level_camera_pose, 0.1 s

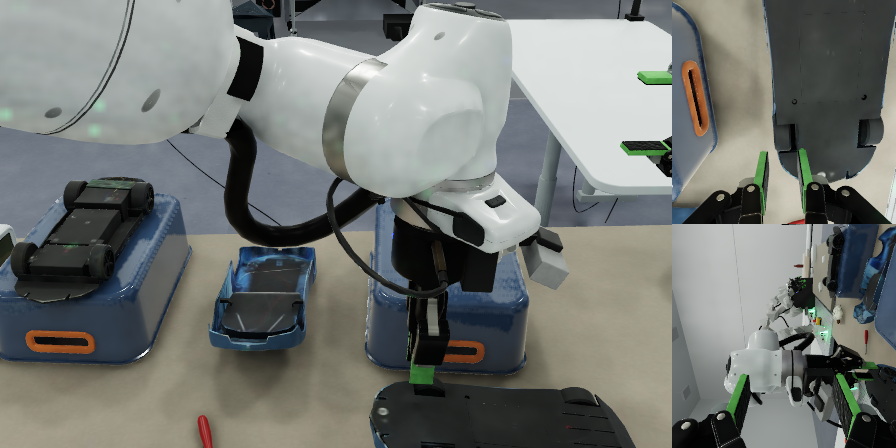R 321 267 668, -100 0 -2, 0 100 0, 76. L 86 471 509, -3 100 -5, -4 -5 -100, 30. Camera 571, 0 52 86, 100 0 0
R580567417400500498500600500076 L521618377497600495496495400030

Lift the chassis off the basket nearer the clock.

L521612378497600495496495400030
